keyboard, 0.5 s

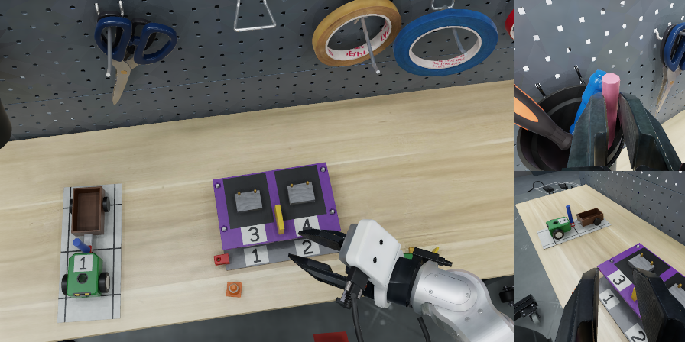R 52 638 142, -87 32 38, 41 4 91, 25. L -278 481 265, 24 24 94, 94 20 -29, 11. Camera 787, 0 94 35, 100 0 0

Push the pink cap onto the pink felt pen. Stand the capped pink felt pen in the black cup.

L> x11
